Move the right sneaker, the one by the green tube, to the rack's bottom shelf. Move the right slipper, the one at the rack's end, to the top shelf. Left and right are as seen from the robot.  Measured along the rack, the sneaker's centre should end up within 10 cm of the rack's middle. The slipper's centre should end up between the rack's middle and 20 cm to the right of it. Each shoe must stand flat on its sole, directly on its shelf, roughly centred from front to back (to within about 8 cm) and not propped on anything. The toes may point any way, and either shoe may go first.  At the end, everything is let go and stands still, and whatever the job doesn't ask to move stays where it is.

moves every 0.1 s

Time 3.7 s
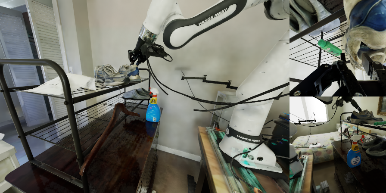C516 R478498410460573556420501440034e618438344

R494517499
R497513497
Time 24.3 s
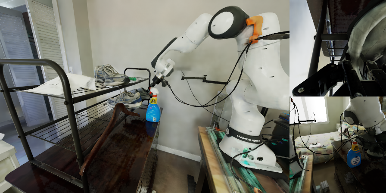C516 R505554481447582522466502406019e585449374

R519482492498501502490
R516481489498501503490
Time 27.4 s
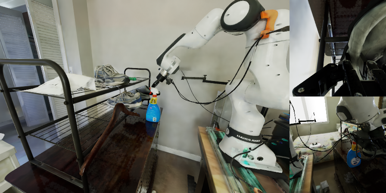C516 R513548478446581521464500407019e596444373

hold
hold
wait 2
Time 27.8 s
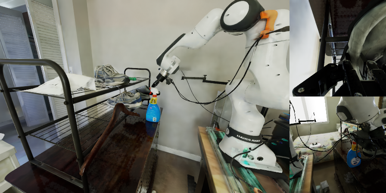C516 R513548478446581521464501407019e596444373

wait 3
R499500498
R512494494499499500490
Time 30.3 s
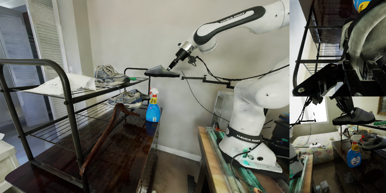C516 R538503442442579519470501405019e662447348

R465493479499500502490
R458491479500500503490
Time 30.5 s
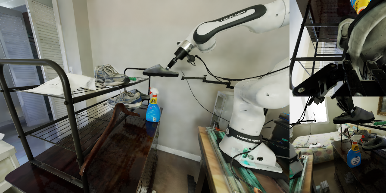C516 R535502439442579519470501405019e661447348

R462493484
R459495485
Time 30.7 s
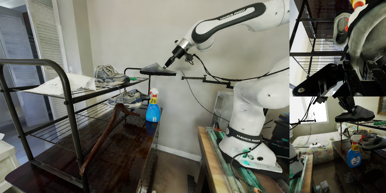C516 R528500436441578520470502405019e659446349

R456496487
R451495486
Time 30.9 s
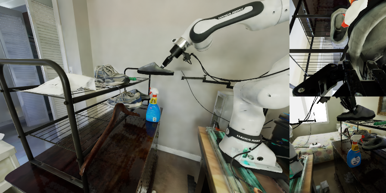C516 R525500434441578520470502405019e657445350

R458497489
R456499490
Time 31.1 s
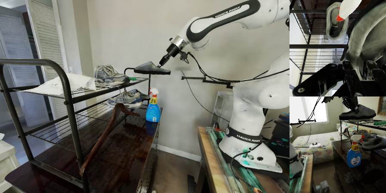C516 R517499432441578520470502405019e653443352

R453500490
R449500489499500502490
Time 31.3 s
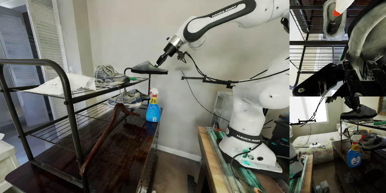C516 R512498431441578520470502405019e649441353

R456501491
R454504492
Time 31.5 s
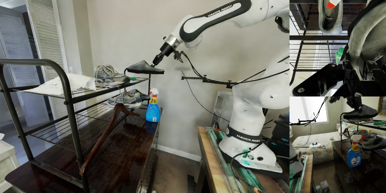C516 R506498429441578521470502405019e644440355

R453505493
R448506493
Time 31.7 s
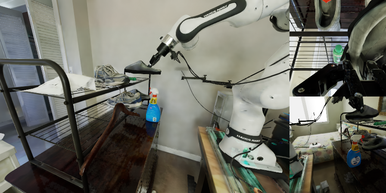C516 R502499429440578521470502405019e641439356

R456505494
R454508495498500500490
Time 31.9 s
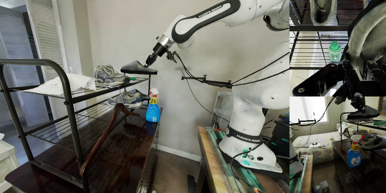C516 R494499427441578521470502405019e635438358

R453511496
R448512496
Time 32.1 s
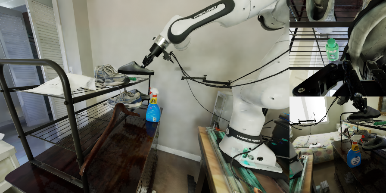C516 R488501427441578520470502405019e630437360

R456511497
R457515499498500500490
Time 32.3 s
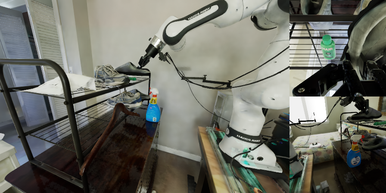C516 R482502426441578520470502405019e624437361

R461517501498500499490
R463517502
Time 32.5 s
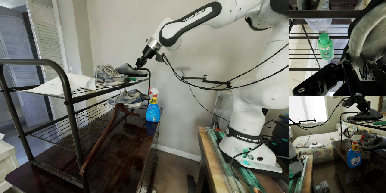C516 R478505427442579520470502405019e619438363

R466516501
R470514500498500500490
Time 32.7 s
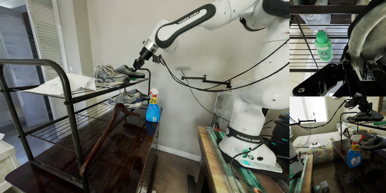C516 R475507427443580520470502405019e616438364

R476511499
R482510498
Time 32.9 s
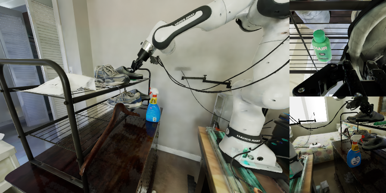C516 R471509428443580519470501405019e612438365

R486509498
R489510497
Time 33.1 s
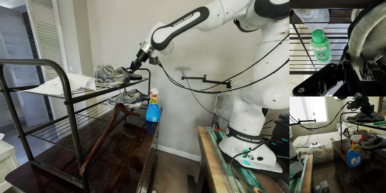C516 R470510428444580519469501405019e610439366

R490510497
R491509497
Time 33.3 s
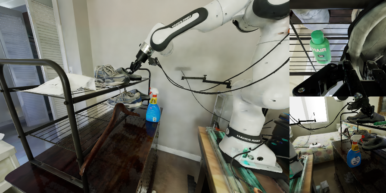C516 R469511428444580519469501405019e609439366

R492509497
R492509497
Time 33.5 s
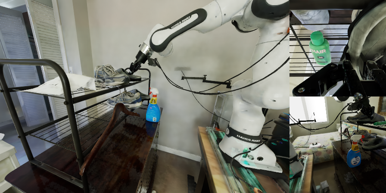C516 R469512429444580519469501405019e609439366

R493507496499499501526
R494505496499499501526
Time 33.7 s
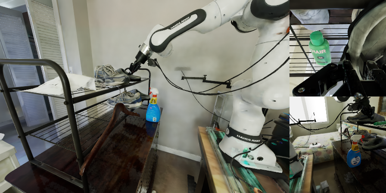C516 R468513429443580519469501405022e608439367

R495505495499499501526
R496505495500499501518
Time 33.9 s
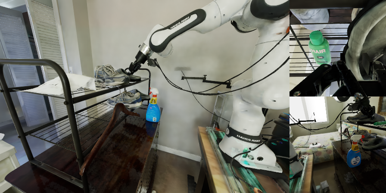C516 R468512429443580519469500405039e608439367

R496505495500499500509
R497506496
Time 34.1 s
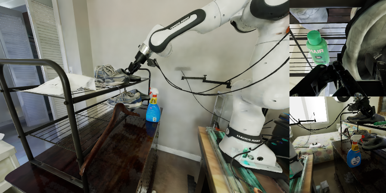C516 R467513428443580519469500405044e607439367

R499504498
R500502500
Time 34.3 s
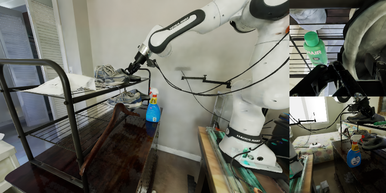C516 R467514427443580519469500405044e607440367

hold
R502500501
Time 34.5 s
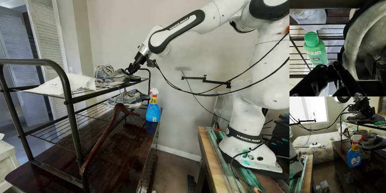C516 R467514427443580519469500405044e607440367

R502499501
hold
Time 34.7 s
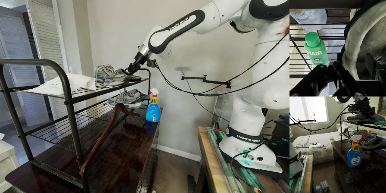C516 R467514428443580519469500405044e607440367

hold
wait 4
R515480495
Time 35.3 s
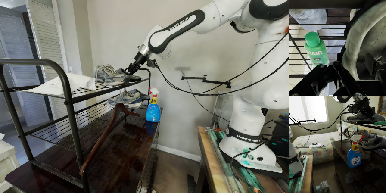C516 R467514428443580519469500405044e607439367

R529461491
R543444486
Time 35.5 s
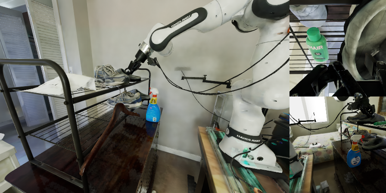C516 R469508427442579519470500405044e611439366

R554436482
R547454486
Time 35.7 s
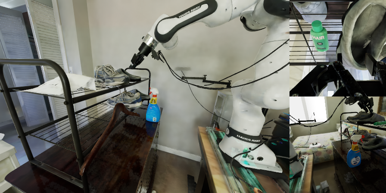C516 R474498425441579518471500404044e618438363

R535477490
R522498496500502497500
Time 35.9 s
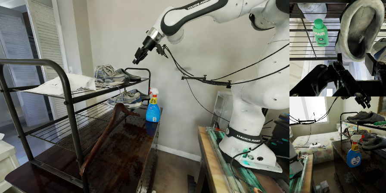C516 R479492423440578517472499404044e624437362

R512509500500502497500
R507511502500502497500
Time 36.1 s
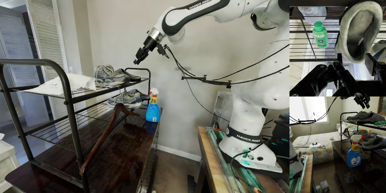C516 R480493422441579517472499404044e625437361

R505508503500502497500
R504504503500502498500
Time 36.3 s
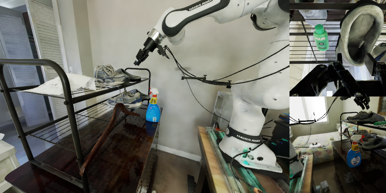C516 R480494423441579517472500404044e625437361

R503501502
R501500501
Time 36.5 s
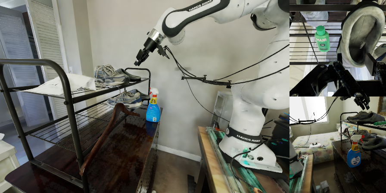C516 R481495423442580518470500404044e625437361

hold
hold
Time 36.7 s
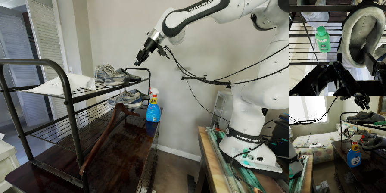C516 R481495423443580518470500405044e625437361

hold
hold
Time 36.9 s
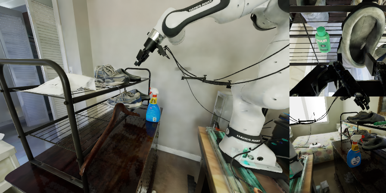C516 R481495423443580518470500405044e625437361

hold
hold
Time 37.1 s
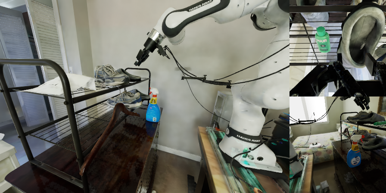C516 R481495423443580518470500405044e625437361

hold
hold
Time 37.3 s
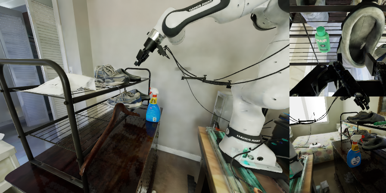C516 R481495423443580518470500405044e625437361

hold
hold
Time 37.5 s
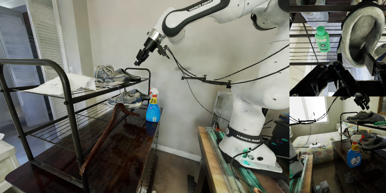C516 R481495423443580518470500405044e625437361

hold
hold
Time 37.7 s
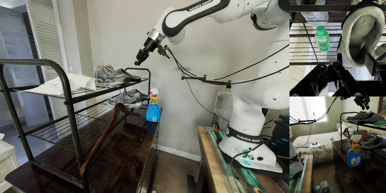C516 R481494423443580518470500405044e625437361

hold
hold
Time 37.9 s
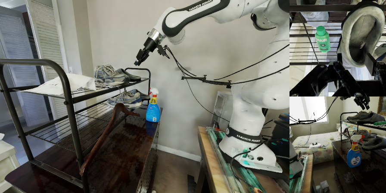C516 R481494423443580518470500405044e625437361

done
